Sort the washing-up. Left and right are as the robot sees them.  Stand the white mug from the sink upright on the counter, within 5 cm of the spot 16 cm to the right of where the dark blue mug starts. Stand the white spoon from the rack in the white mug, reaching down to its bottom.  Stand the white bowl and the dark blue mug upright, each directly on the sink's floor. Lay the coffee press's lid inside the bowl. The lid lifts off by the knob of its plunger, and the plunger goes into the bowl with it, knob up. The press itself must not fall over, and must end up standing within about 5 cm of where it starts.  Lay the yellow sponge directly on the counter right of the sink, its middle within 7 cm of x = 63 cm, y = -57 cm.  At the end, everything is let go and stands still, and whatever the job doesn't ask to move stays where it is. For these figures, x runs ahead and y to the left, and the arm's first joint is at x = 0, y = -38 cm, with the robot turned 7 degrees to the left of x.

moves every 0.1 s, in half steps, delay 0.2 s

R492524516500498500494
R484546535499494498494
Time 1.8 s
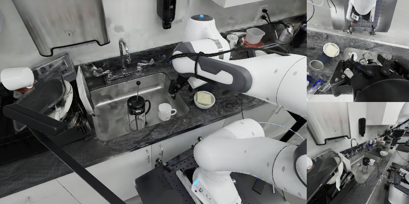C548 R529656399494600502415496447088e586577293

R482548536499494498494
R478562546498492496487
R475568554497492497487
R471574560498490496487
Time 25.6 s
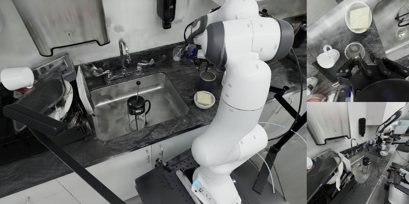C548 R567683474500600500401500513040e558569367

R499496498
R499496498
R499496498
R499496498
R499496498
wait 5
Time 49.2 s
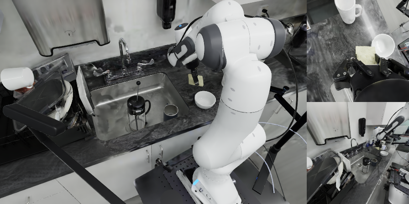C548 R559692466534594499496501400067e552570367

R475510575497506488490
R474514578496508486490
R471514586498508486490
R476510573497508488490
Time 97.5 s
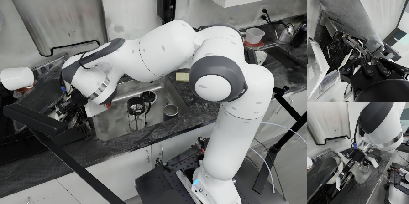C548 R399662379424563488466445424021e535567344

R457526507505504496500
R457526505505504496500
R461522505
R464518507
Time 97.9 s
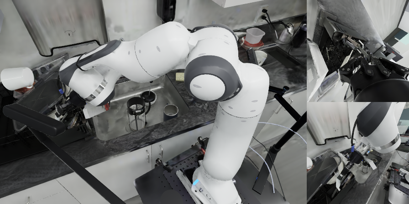C548 R397664379424564488465445424021e532568345

R469516509
R471514508
R473512507
R474512506
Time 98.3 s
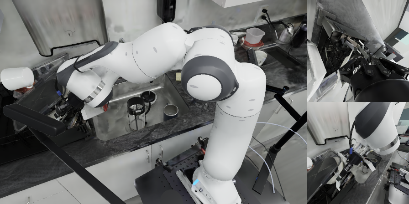C548 R396665379424564489465445424021e531568346

R476512506
R483512505
R484508504
R486504504500498500479
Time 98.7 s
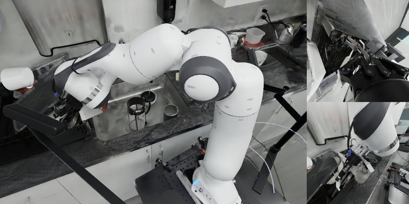C548 R394666380425565491463447424021e529569346

R492500501500498500479
R497496499500498500481
R499492498501498502488
R499492498499498503489
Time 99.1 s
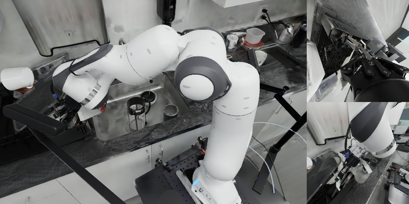C548 R393668380425566491463447424012e528570347

R499492498499498503489
R499492498
R499494498
R499494498
R499494498
R499494498
R499494498
R499494498
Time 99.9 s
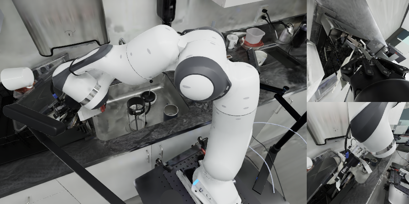C548 R393668380425566490463447424012e528570347

R499494498
R499494498
R499494498
R499494498
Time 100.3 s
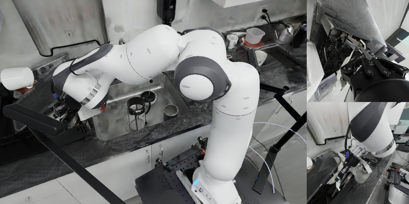C548 R393668380425565490464446424012e528570347

R499494498
R499494498500500500514
R500494500500500500506
R500494500500500500506
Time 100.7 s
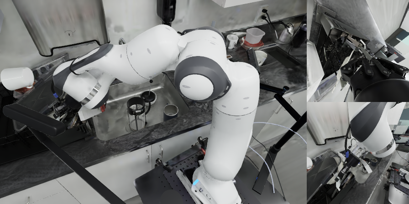C548 R393668380425565490464446424011e528570347

hold
hold
R501498497
R501498497
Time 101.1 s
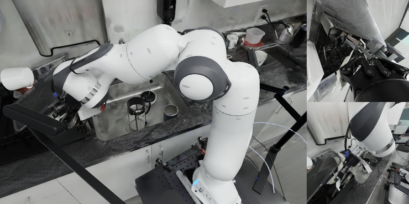C548 R392667380425565489464446424018e528570347

R501498497
R501498497
R501498497
R501498497
R508492499
R514486498
R524476501
R533466501
R540454503
R547448504
R545462503
R538476503
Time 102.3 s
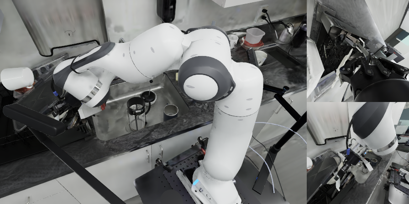C548 R394663380425565490464447423018e531568345

R531494502
R535522505497502493500
R536542509496502491500
R534550509495502489500
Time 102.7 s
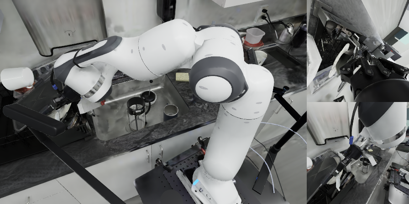C548 R395653379422562490467446423018e535566343

R530542509498502490500
R519526509
R507510506
hold
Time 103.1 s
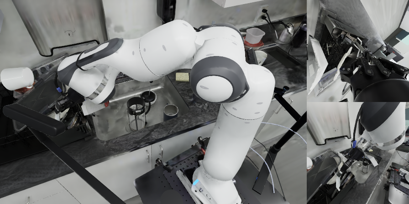C548 R399660380425565490463447424018e536566343

R496494500
R496494500
R496494500
R496494500
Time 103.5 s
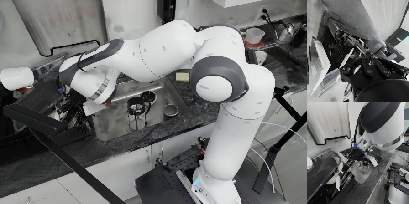C548 R400660381425566490463447424018e536566343

R496494500
R496494500
R496496500
R496498500
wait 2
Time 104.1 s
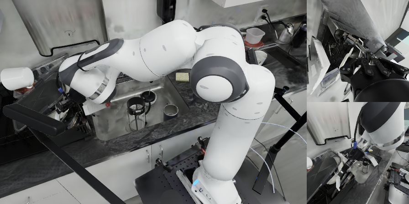C548 R399660381425566490463447424018e536566343

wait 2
R488510496
R479516496
R480518498
R474522500
R470526502
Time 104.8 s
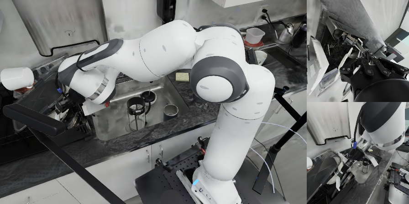C548 R398660379425565490464447423018e535566343

R471526503
R470526506
R470524506
R473522507
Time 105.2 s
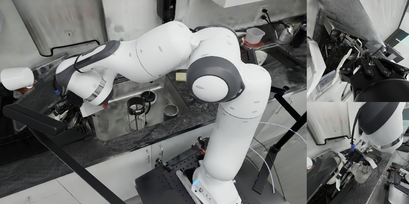C548 R396662378425566488464446424018e533567344

R473522507
R474522506
R477520507
R482516508
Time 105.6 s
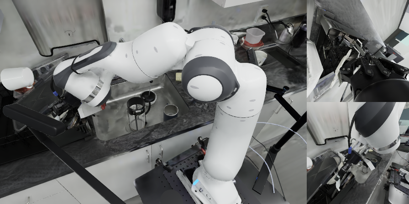C548 R394663378426566488464446424018e531568345

R486514508
R488512507
R490512508
R490512508
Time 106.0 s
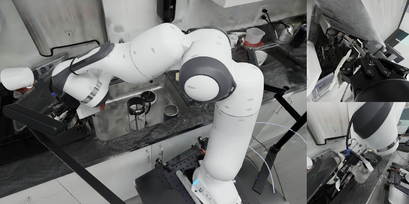C548 R393664378426566488464446424018e529569346

R490510506503502503483
R491508504501502502483
R495504504501500502484
R494498496
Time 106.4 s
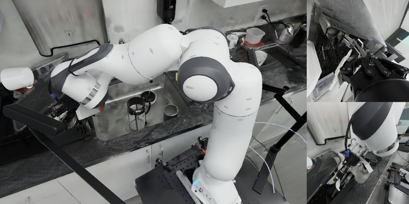C548 R392665380425566491463447424005e529569346

R496498495
R496498495
R496498495
R496498495
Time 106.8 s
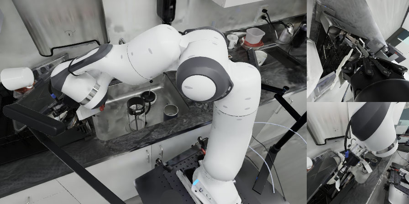C548 R392665380425566491463448423004e528570346

R496498495
R496498495
R496498495
R496498495
R496498495
R496498495
R496498495
R496498495
R496498495
R496498495
R498486496
R500476500
R500452500
R500430500
R500386500
R502342499
